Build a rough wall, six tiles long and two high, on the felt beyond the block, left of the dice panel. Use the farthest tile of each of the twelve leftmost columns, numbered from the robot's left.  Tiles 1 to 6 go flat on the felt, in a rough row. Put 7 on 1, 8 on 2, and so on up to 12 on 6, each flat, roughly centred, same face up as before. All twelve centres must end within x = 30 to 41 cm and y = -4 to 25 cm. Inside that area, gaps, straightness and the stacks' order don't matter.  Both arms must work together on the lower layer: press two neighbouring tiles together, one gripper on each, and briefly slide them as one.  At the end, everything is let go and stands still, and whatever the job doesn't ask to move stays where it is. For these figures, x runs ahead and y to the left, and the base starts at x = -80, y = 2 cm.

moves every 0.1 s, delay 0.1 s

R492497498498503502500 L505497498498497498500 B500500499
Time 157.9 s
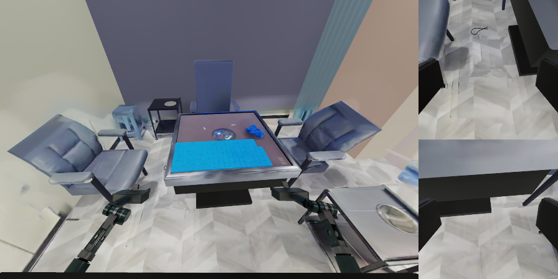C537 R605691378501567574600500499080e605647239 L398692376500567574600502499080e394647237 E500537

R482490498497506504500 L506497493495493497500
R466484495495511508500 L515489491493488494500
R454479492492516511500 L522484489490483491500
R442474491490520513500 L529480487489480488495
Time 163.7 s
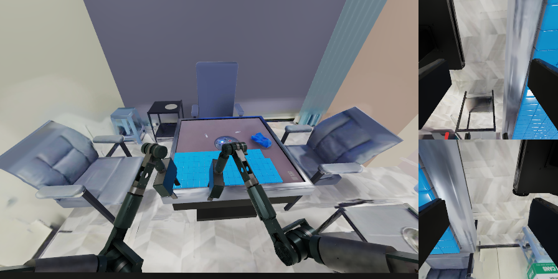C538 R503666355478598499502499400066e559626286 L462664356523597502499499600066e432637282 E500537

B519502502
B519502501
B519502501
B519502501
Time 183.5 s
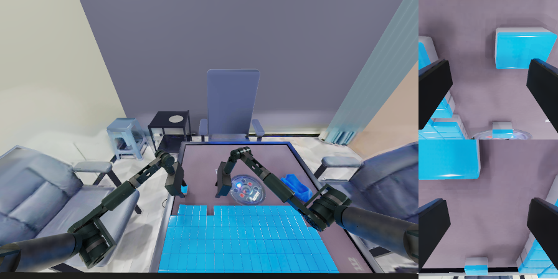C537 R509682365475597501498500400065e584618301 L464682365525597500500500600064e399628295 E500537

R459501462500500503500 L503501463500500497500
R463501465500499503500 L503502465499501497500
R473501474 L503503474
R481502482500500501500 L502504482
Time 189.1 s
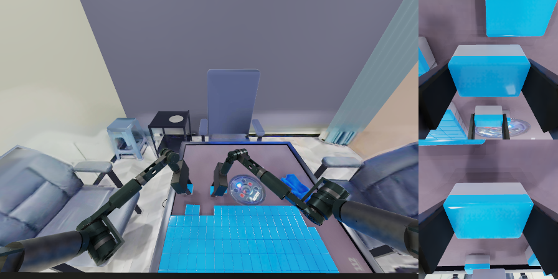C537 R508685372471596500498499400051e583612305 L473682372529596501500499600051e406625299 E500537

R507503512 L504514511e501489512
R502506504 L501509503e494494507
R500504500 L499505500
hold
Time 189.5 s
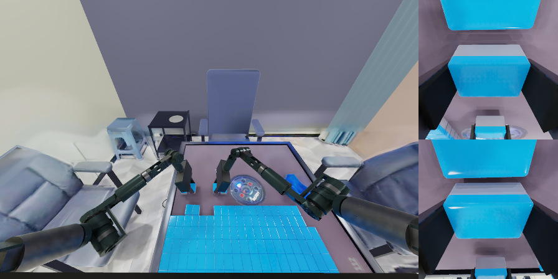C537 R509687375471596500498499400051e582610307 L475686375530595500500500600051e408621302 E500537

hold
hold
R499505500501499501500 L499505500
R498511500501498501500 L498510500499499500500
R499510499 L499508500
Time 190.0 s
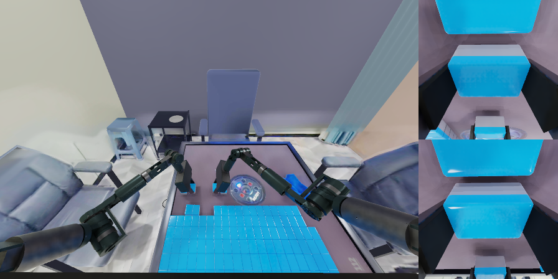C537 R509689375470595501500500400051e582610307 L474688375529596500500500600051e408621302 E500537

R500505500 L500505500
R500502500500500500514 L500503500500500500514e494496504
R500501500500500500514 L500501500500500500514e492495505
R500494500500500500505 L498494501500500501505
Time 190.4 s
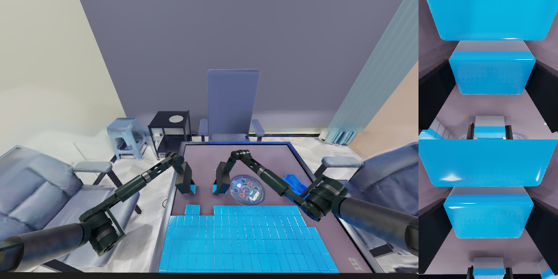C537 R509690375470595500500500400062e582610306 L475690375530595500499500600062e407621303 E500537

R500488500 L499487500
R500481500 L500482501
R501477501 L500479501
R492486493500500501500 L500486492501501499500
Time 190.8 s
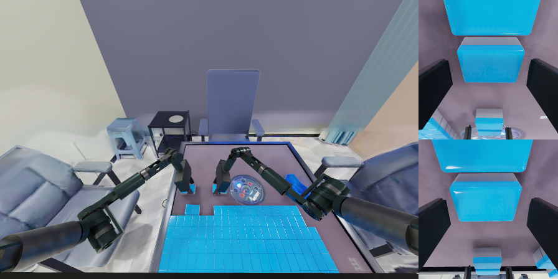C537 R509684374470595500500500400064e583611306 L474684375529596500499501600064e405620303 E500537

R483497484500501502500 L500496484501501498500
R470501469500501504500 L500502469499501496500e480519481
R460500459500501505500 L500501460499502495500e477524474
R456501455500502505500 L499502456500503495500
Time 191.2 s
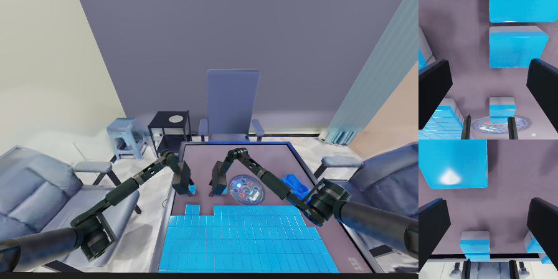C537 R497682363465594501498500400064e583616302 L475681363535594499502500600064e399626297 E500537

R455501455500502506500 L500502455500502494500
R465502464500501505500 L499503465500501496500
R476502474 L499504476499501498500
R489501488 L500502488
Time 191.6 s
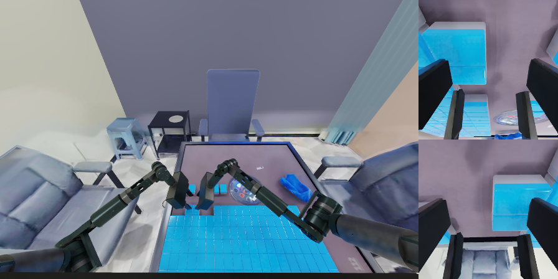C537 R483682349460592502495500400064e580622296 L475682349540592498504500600064e392633287 E500537

R496500497 L500501497
L500500500
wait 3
R500505500 L499505499501501499500
R500510500499501501500 L498510498
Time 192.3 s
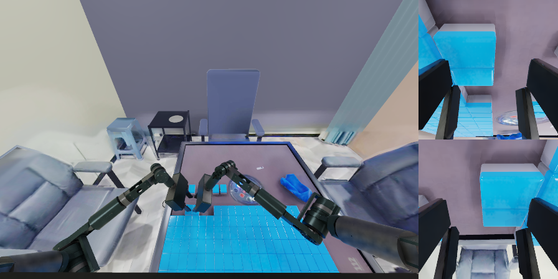C537 R481683348460591502495501400064e579623295 L475683348541591498504500600064e391634286 E500537

R501509499 L497510498
R502507499 L498507500
R502504503 L498504503
R502501507 L498501506
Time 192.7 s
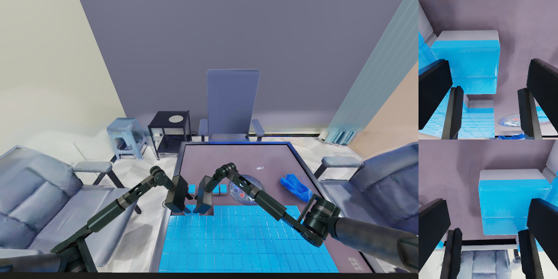C537 R482685348459591502494499400064e579623294 L474685348541591498505500600064e391635285 E500537

R501500511 L499500510
R500501514 L500500513
R500501515e497489511 L500500514
R500500515e497488511 L500500513
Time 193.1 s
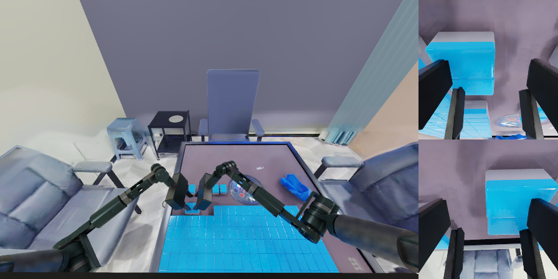C537 R481685353458591501494499400064e577621296 L474685352541591498505500600064e392633287 E500537

R501496511 L499496510
R501492506 L500491506
R501491492 L499491492
R501492480 L498493481
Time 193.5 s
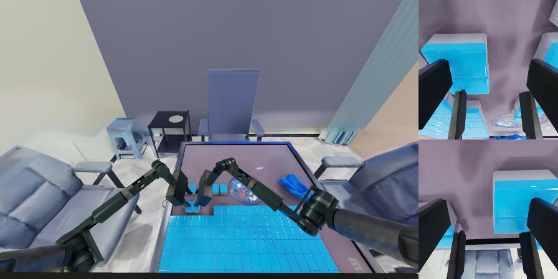C537 R482684356459591502495499400064e577618299 L473683355541591499505499600064e392632289 E500537

R501499479 L498499479
R502502484 L498502483e498510485
R501501491 L499501491e501507490
R500501497 L500500497
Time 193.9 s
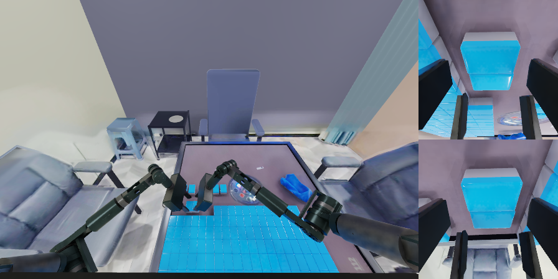C537 R483682349459591502495499400064e581622296 L472683348541591498505500600064e390635285 E500537

hold
hold
hold
R500502501501499499500 L500503502
R499504501 L500504504500498500500
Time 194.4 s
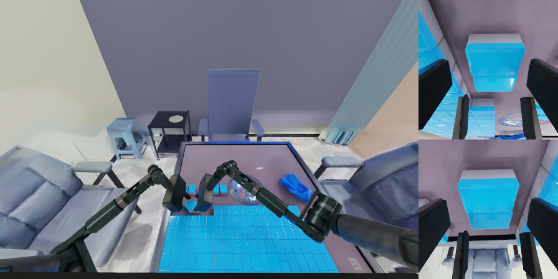C537 R483683349459591502495500400064e581622296 L472683347541591498505500600064e391635284 E500537

R499508500 L500508502
R500510500 L501510500
R500513500 L500513499
R500515500 L499516500
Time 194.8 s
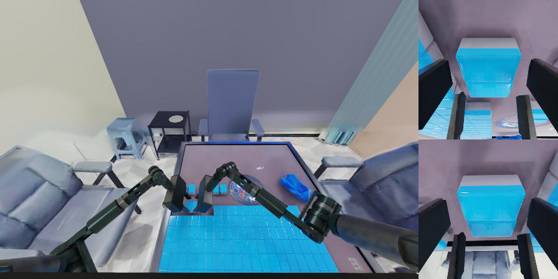C537 R482686349459591502495500400064e580622296 L472686349541591499503500600064e391636283 E500537

R500511499 L500512499
R500506499 L500506499
R500502500500500500481 L500502500500501500481
R500500500500500500481 L500500500500501500481
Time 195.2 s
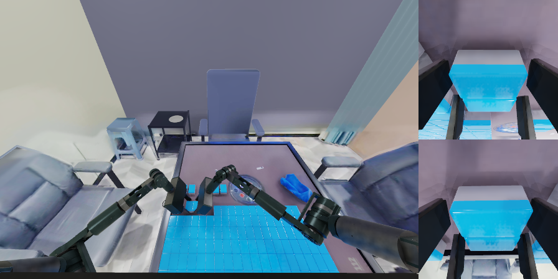C537 R482690349459591502495500400059e580623295 L472690349541591499503500600058e391636282 E500537

R500500500500500500493e503496505 L500499500500500500493
R500499500500500500495e504496505 L500499500500500500495
R505493506500499500495 L504493506500499500495
R509487512500499500495 L508487512500499500495
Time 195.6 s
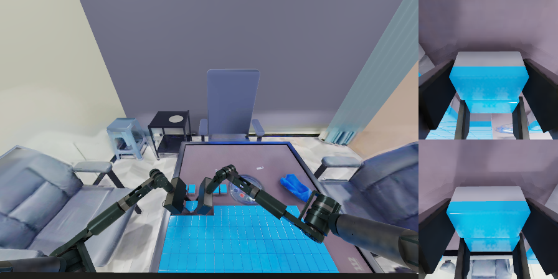C537 R483689349460592501496500400051e581621297 L472690349540592499503500600051e392635284 E500537

R517487522500499500505 L516478521501499500505
R522489529 L521472528
R525494532500499500500 L523481532500499500500
R525498531 L523493532500498500500
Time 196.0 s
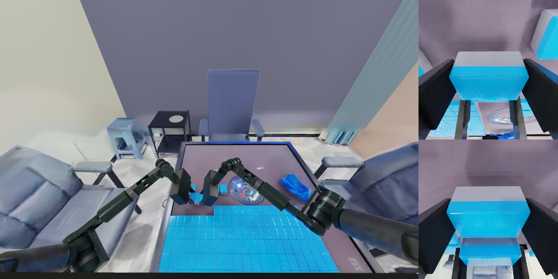C537 R491685359459591501499500400051e583618300 L480681360540592500502500600051e399630292 E500537

R519500525 L518507524
R513500518500500500500 L513516516
R506502509 L505515507
R502505503 L502509502
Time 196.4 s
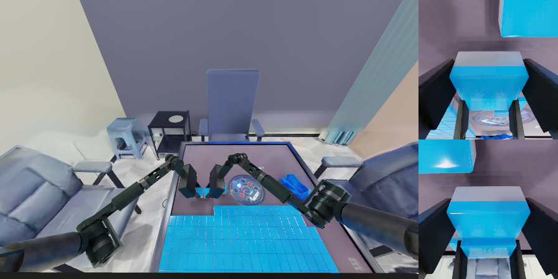C537 R497686367460591500499500400051e584615303 L485685367540592500500500600051e406626298 E500537

R500504500 L500504500
Le496499502
hold
hold
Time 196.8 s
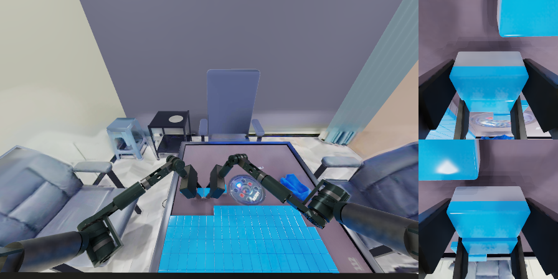C537 R497687367459591500499500400051e584615303 L486686367541591500501500600051e406626298 E500537

hold
hold
hold
R501506501500499500509 L499507500500499500509
R501511501 L497514500
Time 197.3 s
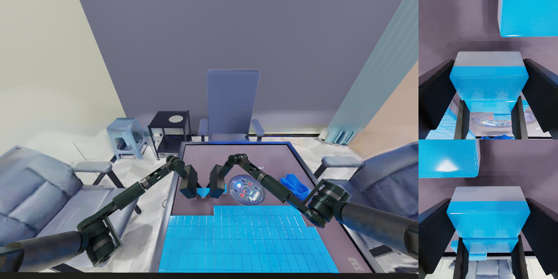C537 R498688367459591500499500400051e584615303 L487687368541591501500499600051e406626298 E500537

R500510500 L498511500
R498506499 L500506499
R497503500 L502503499
R497502500 L503502500e496495505
